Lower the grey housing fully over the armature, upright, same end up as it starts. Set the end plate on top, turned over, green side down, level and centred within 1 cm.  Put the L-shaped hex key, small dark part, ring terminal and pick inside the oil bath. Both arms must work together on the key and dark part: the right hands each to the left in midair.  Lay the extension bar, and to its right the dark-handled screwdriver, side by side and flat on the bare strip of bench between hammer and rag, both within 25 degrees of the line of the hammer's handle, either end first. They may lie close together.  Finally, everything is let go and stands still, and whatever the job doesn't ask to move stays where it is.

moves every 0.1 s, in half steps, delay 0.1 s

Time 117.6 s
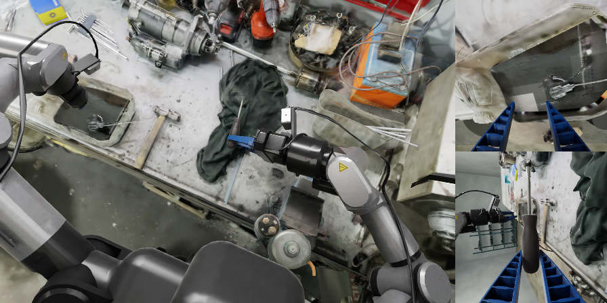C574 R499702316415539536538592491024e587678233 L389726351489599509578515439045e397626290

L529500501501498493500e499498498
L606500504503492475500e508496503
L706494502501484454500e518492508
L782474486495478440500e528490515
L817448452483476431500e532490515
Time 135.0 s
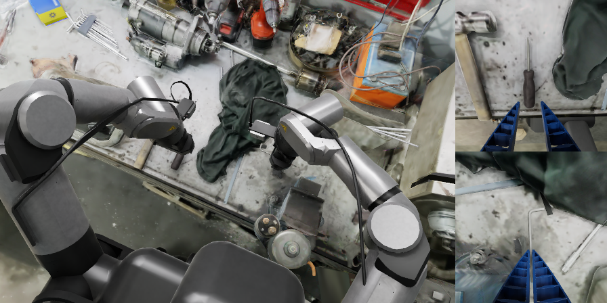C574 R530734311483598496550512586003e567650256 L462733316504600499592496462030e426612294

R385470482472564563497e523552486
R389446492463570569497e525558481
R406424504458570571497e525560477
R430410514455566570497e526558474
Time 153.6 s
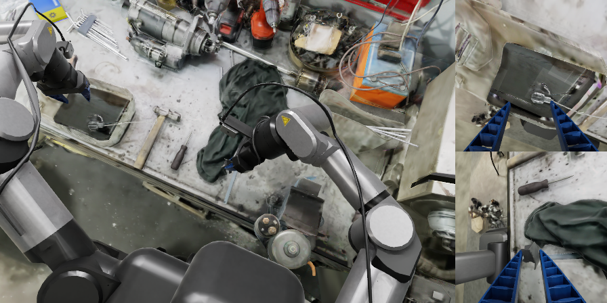C574 R493719307428569489534548581025e567661255 L391725352497600498599503510057e401632295

R501362571504538600490e540580455
R552372580508542588490e535572453
R586398573509540570490e527560456
R587428555510534552490e520546464
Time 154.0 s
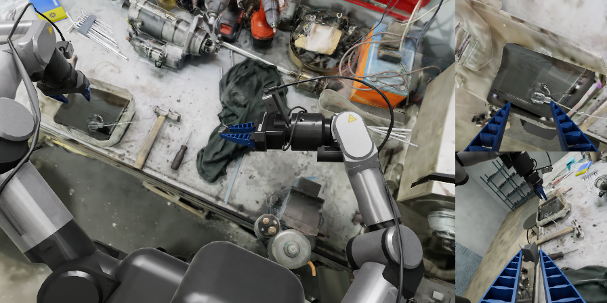C574 R499691322402511516519560578025e574674248 L391725352497600498599503510057e401632295

R563462532506522530490e514528475
R529490512500510511490e506512489
R507498501
hold
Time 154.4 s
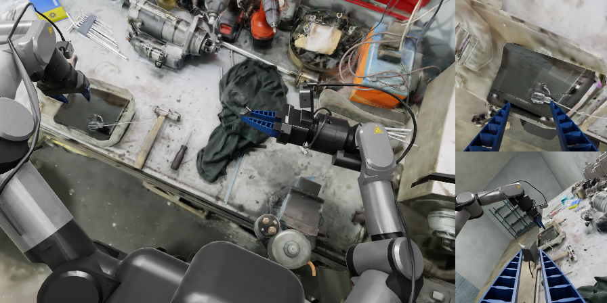C574 R506687326403498525519560578025e576679244 L391725352497600498599503510057e401632295

hold
hold
hold
hold
hold
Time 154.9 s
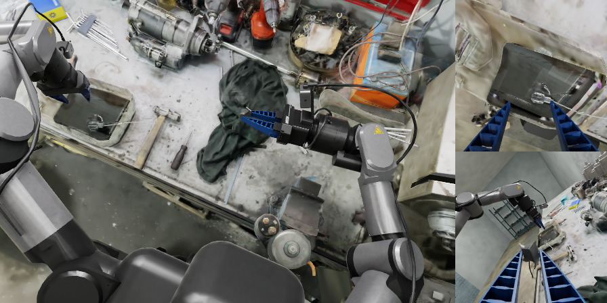C574 R506687326403498525519560578025e576679244 L391725352497600498599503510057e401633295

hold
L528504495498498490500e497502499
L601506482493496466500e496508502
L677496468484496440500e494516502
L707470462479496429500e495522504
L681450467482498434500e494518502
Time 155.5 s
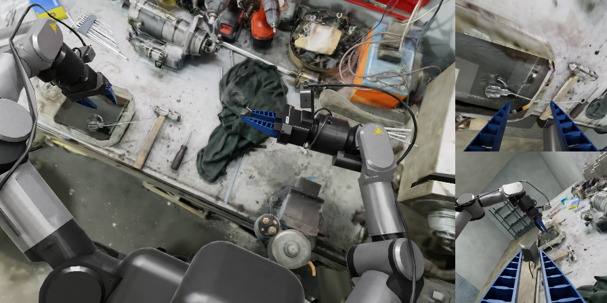C574 R506687326403498525519560578025e576679244 L422722346535593488593467514057e400635295

L616456476488500455500e494512500
L543482489495500483500e495504498
L507498497
hold
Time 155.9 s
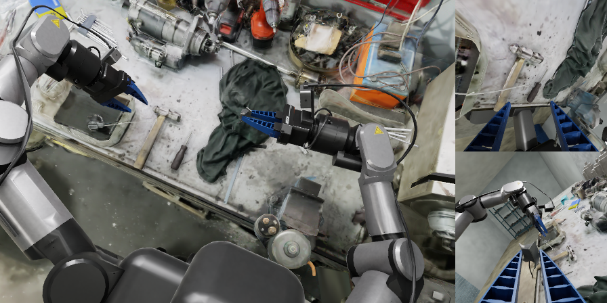C574 R506687326403498525519560578025e576679244 L437717343552584484585450516057e400637296

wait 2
L519496499498500494500e501502502
L571488493494502481500e510510509
L631474481488506466500e523522519
L674458465478508453500e532536526
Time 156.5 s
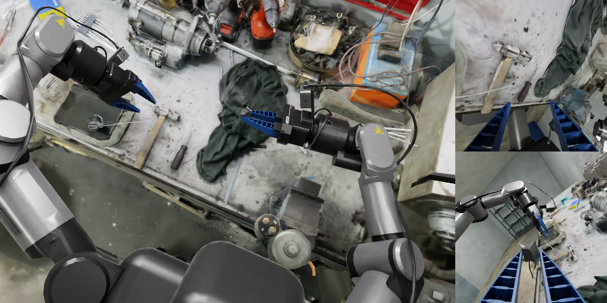C574 R506687326403498525519560578025e576679244 L451714342562575480578440517057e402640298

L691440454472508442500e536550529
L682424449468506438500e536558524
L656408449465506436500e532560519
L619408458466504443500e529556514
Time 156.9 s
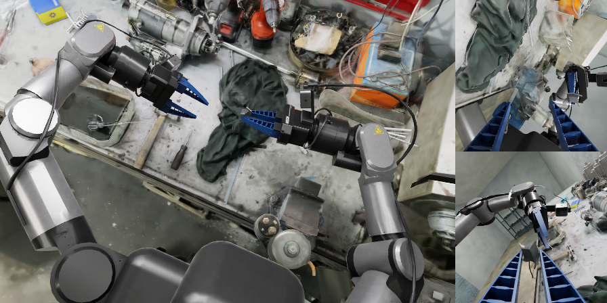C574 R506687326403498525519560578025e576679244 L489697332587534463546417531057e408649302

L580422474470502454500e521546509
L542452487482500473500e512530504
L516484496494500490500e503512501
L502496499
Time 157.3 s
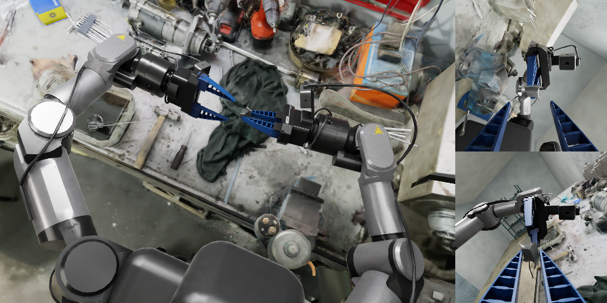C574 R506687326403498525519560578025e576679244 L500686328591509460527414543057e412656304

hold
hold
hold
L507500497
L515502494
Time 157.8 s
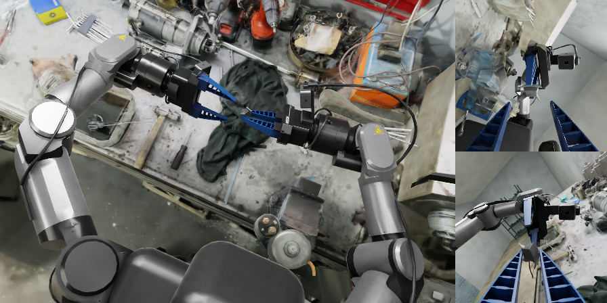C574 R506687326403498525519560578025e576679244 L500686328591509460527414543057e412657304

L518502491
L517500493
L515498494
L515498494
